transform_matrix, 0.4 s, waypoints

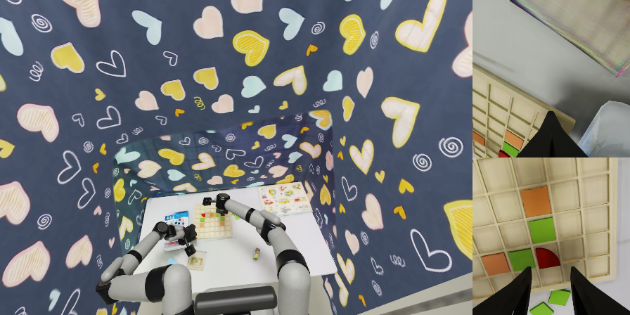R 530 44 47, 10 10 -99, 98 -19 8, 35. L 398 198 18, 15 -36 -92, -28 88 -39, 0. Camera -87 -1 1164, 67 -4 -74, -8 -100 -1
right matrix: 0.176 0.980 0.097 0.530 0.977 -0.185 0.101 0.044 0.117 0.077 -0.990 0.047; gripper: 0.035
left matrix: -0.950 -0.277 0.146 0.398 -0.312 0.879 -0.360 0.198 -0.029 -0.387 -0.922 0.018; gripper: 0.000

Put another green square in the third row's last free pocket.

right matrix: 0.369 0.923 0.106 0.531 0.909 -0.383 0.168 -0.006 0.196 0.035 -0.980 0.044; gripper: 0.039
left matrix: -0.950 -0.281 0.138 0.395 -0.312 0.882 -0.354 0.199 -0.022 -0.379 -0.925 0.015
